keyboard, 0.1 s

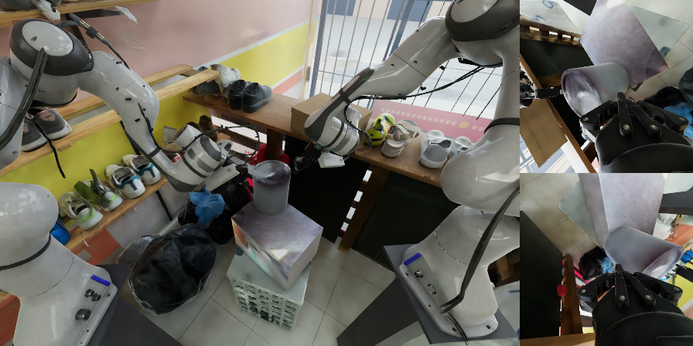R 142 664 709, -49 87 4, -77 -41 -49, 0. L -72 666 644, 56 82 12, -82 57 -8, 0. Camera 624, -2 69 73, 100 2 0

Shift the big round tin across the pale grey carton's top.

R> e1 L> d1 q1
